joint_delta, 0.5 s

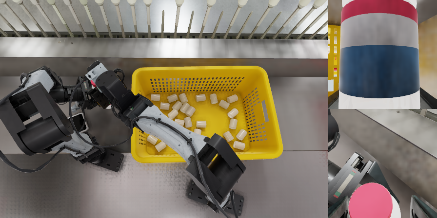R joints 67 110 81 -2 2 2, 221 280 191, 36 78 -51, 91 -42 -1, 62. L joints 50 89 45 -66 58 -67, 223 279 118, 54 -68 -49, 78 62 -1, 60. Camera -1 -7 830, 31 7 -95, 32 -95 3

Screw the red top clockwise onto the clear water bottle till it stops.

R418520566437199314501 L498505505500481503489
